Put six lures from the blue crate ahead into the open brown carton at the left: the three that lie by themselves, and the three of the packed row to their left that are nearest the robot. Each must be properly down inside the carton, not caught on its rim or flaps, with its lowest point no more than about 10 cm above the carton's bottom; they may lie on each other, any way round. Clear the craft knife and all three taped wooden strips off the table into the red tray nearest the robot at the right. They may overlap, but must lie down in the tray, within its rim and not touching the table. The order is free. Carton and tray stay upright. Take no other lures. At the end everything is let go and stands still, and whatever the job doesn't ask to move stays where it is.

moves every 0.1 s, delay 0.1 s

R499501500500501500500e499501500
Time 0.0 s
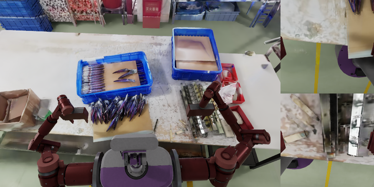C555 R592774384498600499600502504093e653748341 L390770379501600502600499504092e338754332

R499502499500504499500e498503500
R496505498500508499500e496506500
R494507497501511499500e494509500
R491509495500514499500e491512500
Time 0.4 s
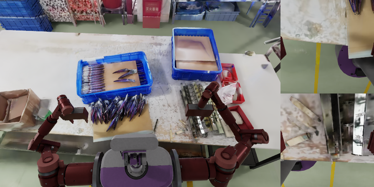C555 R590776384499600499600501494093e651750341 L389770379501600502600499504092e338754332

R489511494500517499500e489513501
R487513494501520498500e487516500
R486513493501521498500e485517500
R484513491501522499500e484518499
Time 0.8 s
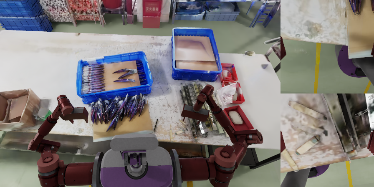C555 R584781382501600499594499466093e646756342 L389770379501600502600499504092e338754332

R484513491501523500500e484518497
R484513491500524500500e483518496
R484512490500524500500e482519496
R485511490501522500500e483517495
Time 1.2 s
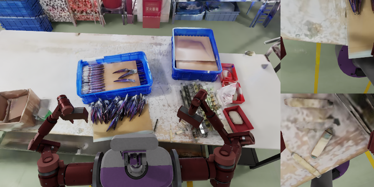C555 R577787378501600499575499434093e639763341 L389770379501600502600499504092e338754332

R486510490501521500500e484516494
R487508491501520501500e485515494
R489507492500517501500e487513494
R492505493500514500500e490510495
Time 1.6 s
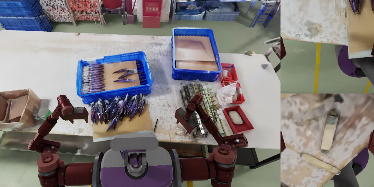C555 R571791374500600500554500416093e632770339 L389770379501600502600499504092e338754332

R494503494500510500500e493507496
R497502497500505500500e497504497
Re500501498
R502499500
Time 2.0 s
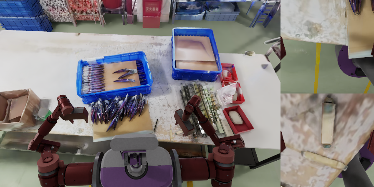C555 R568792372500600499540499408093e629773337 L389770379501600502600499504092e338754332

R503499500
R503499500
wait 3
R501510500500502500500e504503492
R502529500500505500500e510507478
R503533499500505500500e510508476
R502517498e506504487
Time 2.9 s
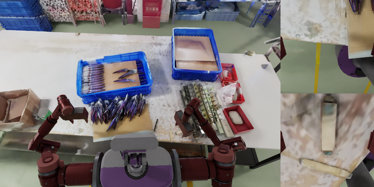C555 R568799372500600500536500407093e630774333 L389770379501600502600499504092e338754332

R501504498
hold
hold
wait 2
R500501500500500500460
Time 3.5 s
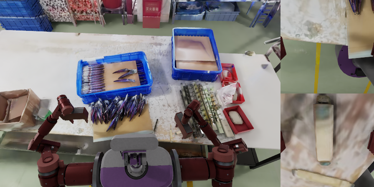C555 R569802371500600499535499406093e632775330 L389770379501600502600499504092e338754332

R500502500500500500460
R500502500500500500466
R500502501500500500480e511491504
R500503501500500500493e514489505
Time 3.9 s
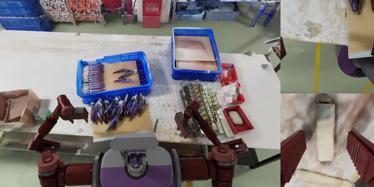C555 R568803371500600500535500406043e632775330 L389770379501600502600499504092e338754332

R501502501
R500502500
R500502500
R500503500e509493502
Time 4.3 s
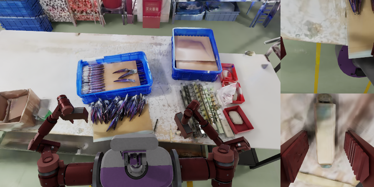C555 R568804371500600500535500406039e636772331 L389770379501600502600499504092e338754332

R500503500e510491503
R500500500
hold
R503499500
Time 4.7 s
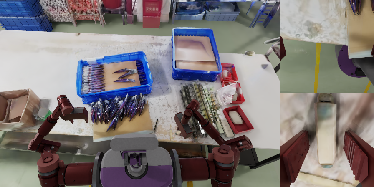C555 R568804372500600500535500406038e638770332 L389770379501600502600499504092e338754332

R502497500
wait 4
R500499500
hold
R500499500500500500463
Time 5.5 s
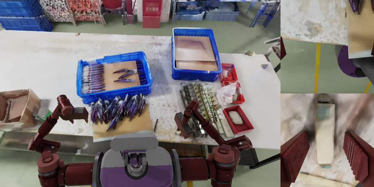C555 R568804371500600500535500406038e638770332 L389770379501600502600499504092e338754332

R500499500500500500463e504496502
R500500500500500500481e504496502
R500500500500500500481
R500499500500500500481
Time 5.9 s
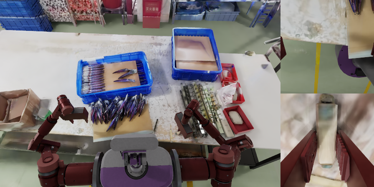C555 R569803371500600499535499406020e638769333 L389770379501600502600499504092e338754332

R500493500
R500486500
R500473500
R499463500e500482525
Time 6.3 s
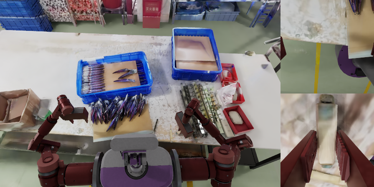C555 R569801371500600499534499406020e638769334 L389770379501600502600499504092e338754332

R515464502501497500490e516474516
R532469503501495500490
R521483502
R505496501
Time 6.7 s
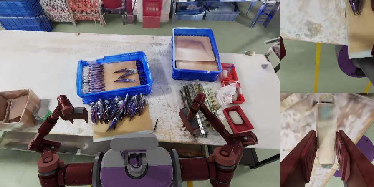C555 R576786372500600500538500407020e642761340 L389770379501600502600499504092e338754332

hold
hold
R503500501e502498500
R511501505499499499490e508495497
R521503511498498499490e515490494
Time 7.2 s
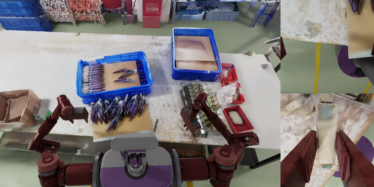C555 R578785372500600500539500408020e645759339 L389770379501600502600499504092e338754332

R533504516497498499490e522485489
R544504518497498498490e527481485
R555503521497499498490e530477480
R564502520497500499490e531475475
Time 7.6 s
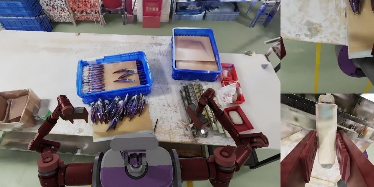C555 R593787380502600496542495410020e654753334 L389770379501600502600499504092e338754332

R572501518e532474470
R580499515499501501490e531472465
R584497510e528473463
R587495503501502501490e524475461
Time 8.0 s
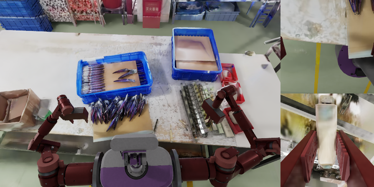C555 R624787388502600493544493410020e667742322 L389770379501600502600499504092e338754332

R587494497502503501490e520477459
R583494491503503501490e516480461
R579493486503503500490e512482462
R569494482503503500490e509485466
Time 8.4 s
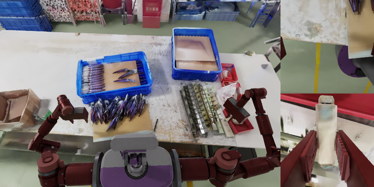C555 R661785388500600496542496409020e676732306 L389770379501600502600499504092e338754332

R556495482503503500490e506489471
R542496485502503500490e503493479
R524497491e502496488
R509499497e501499495
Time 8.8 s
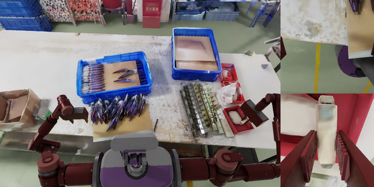C555 R682783382500600499538499408020e679728295 L389770379501600502600499504092e338754332

hold
hold
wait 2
R499505499
R498510498501499500490
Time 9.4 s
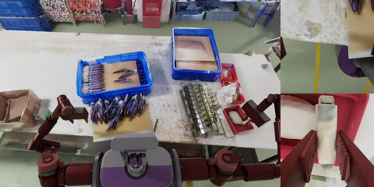C555 R684783382500600500538500407020e679728294 L389770379501600502600499504092e338754332

R499511498
R499512497
R498512497500499500490
R498512497
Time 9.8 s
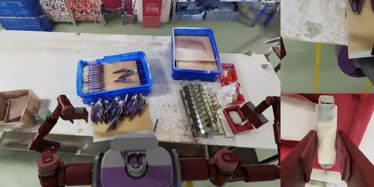C555 R683788381500600501539501408020e679727292 L389770379501600502600499504092e338754332

R498512498500499500490
R498512497
R499511498
R500511499
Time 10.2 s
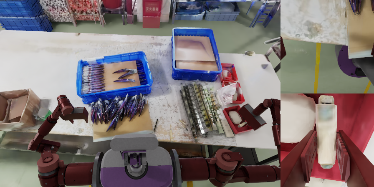C555 R682793380500600501540501408020e680727290 L389770379501600502600499504092e338754332

R500510500
R500510500
R500510500
R499510500e497505501
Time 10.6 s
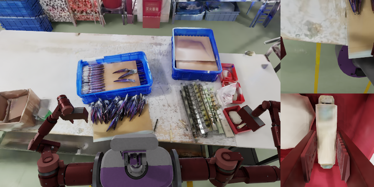C555 R683797380500600501540501408020e680727289 L389770379501600502600499504092e338754332

R500509500e497505501
R500507500
R499506498499499500514
R499502500500499500513
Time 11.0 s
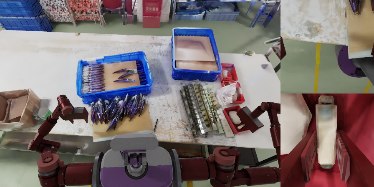C555 R682801380500600500540500408023e679728289 L389770379501600502600499504092e338754332

R500500500500500500506
hold
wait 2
R500493500
R500486500
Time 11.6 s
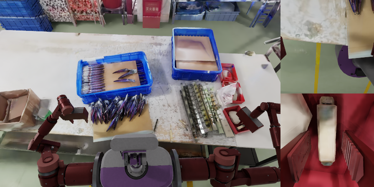C555 R682801380500600500541500409033e679728289 L389770379501600502600499504092e338754332

R500474500
R500464500
R488457500500492500504
R476453499500484500500
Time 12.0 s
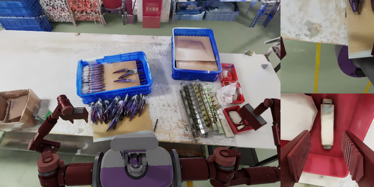C555 R681789379500600500543500410034e679728291 L389770379501600502600499504092e338754332

R472453499501482500500
R473453499501482500500
R484473500500490500500
R496493500
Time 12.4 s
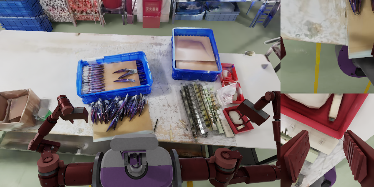C555 R671770378500600500563500423037e679727294 L389770379501600502600499504092e338754332

hold
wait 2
R492503504500498501500e499502505
R468512515499494501500e497509519
R435521525498489501500e492516537
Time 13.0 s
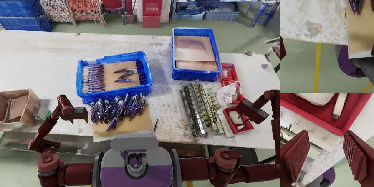C555 R667770380500600500566500425037e678729299 L389770379501600502600499504092e338754332

R404526530498483502500e485522553
R381528526498479502500e477525565
R367527515499476501500e468525572
R362522499500474501500e459524574
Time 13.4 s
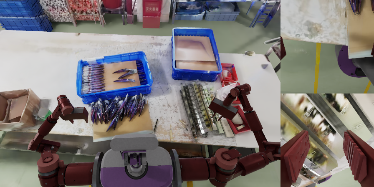C555 R624781389498600496582500443037e669737320 L389770379501600502600499504092e338754332

R369516482500474500500e452520571
R382512469501474500500e448515565
R399508461503475500500e447511556
R422506459503479499500e452507545
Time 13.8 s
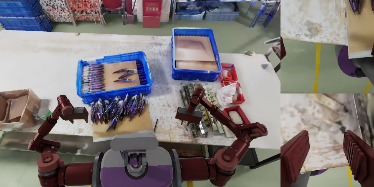C555 R571788379499600497597500478037e649745348 L389770379501600502600499504092e338754332

R445504465502484499500e461503533
R469502478501491500500e476502518
R488500492501496500500e491501507
R498500499
